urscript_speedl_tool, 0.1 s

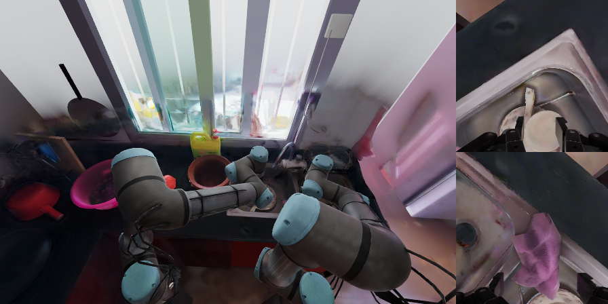R 410 875 499, 0 100 0, -80 0 -59, 87. L 144 854 534, 2 100 3, -81 0 58, 41. Camera 1113, 1 72 70, 100 -1 0

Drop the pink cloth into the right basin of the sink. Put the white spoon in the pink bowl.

speedl(in_tool([0.002, 0.004, 0.002, 0.00, 0.00, 0.00]), a=5) # right
rq_move(1) # right
speedl(in_tool([-0.033, -0.026, 0.238, -0.02, 0.04, 0.05]), a=5) # left
rq_move(134) # left
